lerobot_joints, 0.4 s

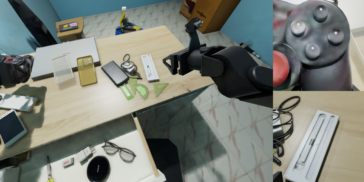R joints -52 46 72 -134 -52 -50 50, 519 -110 153, 71 41 -57, 50 -87 0, 71. L joints 43 -94 -66 119 95 32 -26, 466 467 112, 62 8 -78, 13 -99 0, 39. Torso joints 120. Base. Camera 220 26 423, 50 0 -87, 1 -100 0
{"right_j1.pos": -51.8, "right_j2.pos": 46.0, "right_j3.pos": 71.7, "right_j4.pos": -133.6, "right_j5.pos": -52.0, "right_j6.pos": -49.9, "right_j7.pos": 49.9, "right_grip.pos": 71, "left_j1.pos": 43.4, "left_j2.pos": -93.9, "left_j3.pos": -66.4, "left_j4.pos": 119.5, "left_j5.pos": 95.4, "left_j6.pos": 32.5, "left_j7.pos": -25.6, "left_grip.pos": 39, "t1.pos": 120.0, "forward.pos": 0.0, "left.pos": 0.0, "turn_left.pos": 0.0}

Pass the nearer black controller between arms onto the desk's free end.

{"right_j1.pos": -51.8, "right_j2.pos": 46.0, "right_j3.pos": 71.7, "right_j4.pos": -133.6, "right_j5.pos": -52.0, "right_j6.pos": -49.9, "right_j7.pos": 49.9, "right_grip.pos": 72, "left_j1.pos": 43.6, "left_j2.pos": -93.9, "left_j3.pos": -66.3, "left_j4.pos": 119.7, "left_j5.pos": 95.3, "left_j6.pos": 32.6, "left_j7.pos": -25.6, "left_grip.pos": 8, "t1.pos": 120.0, "forward.pos": 0.0, "left.pos": 0.0, "turn_left.pos": 0.0}
